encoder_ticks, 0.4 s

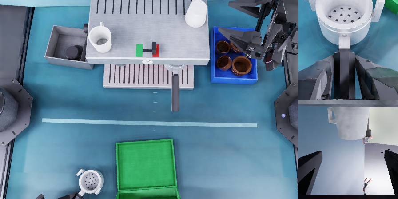R joints -46 -34 62 -57 -31 -130, 176 -173 258, 36 92 -16, -93 37 3, 67. L joints -67 32 16 47 81 -144, -240 201 30, 65 -50 -58, -61 -79 0, 20. Camera -173 -2 801, 27 1 -96, 2 -100 -1
1520,1663,2758,1404,1693,573,67,1290,2410,2232,2580,2971,413,20

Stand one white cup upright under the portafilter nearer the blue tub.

1418,1868,2769,1483,1381,397,67,1335,2286,2320,2598,2975,483,0
